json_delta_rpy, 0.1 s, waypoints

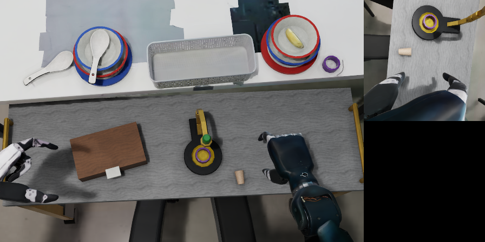R 381 -172 1, 19 30 -94, 97 11 23, 63, tips -3 77 171, -4 158 178, -13 98 123, -34 102 116, -48 104 110. L 323 263 181, -23 -86 -46, 97 -22 -7, 77, tips 0 101 136, 1 204 131, 10 127 91, 27 127 89, 49 130 87. Camera 172 20 1004, 28 -1 -96, -4 -100 0

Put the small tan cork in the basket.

{"right": {"position": {"x": -19.8, "y": 29.0, "z": -51.6}, "rotation": {"roll": -10.0, "pitch": 7.1, "yaw": -1.6}, "grip": 0.61, "thumb": {"thumb_x": 0.0, "thumb_y": 0.6, "thumb_z": 0.0}, "index": {"index_x": 0.0, "index_y": -0.7, "index_z": 0.1}}}
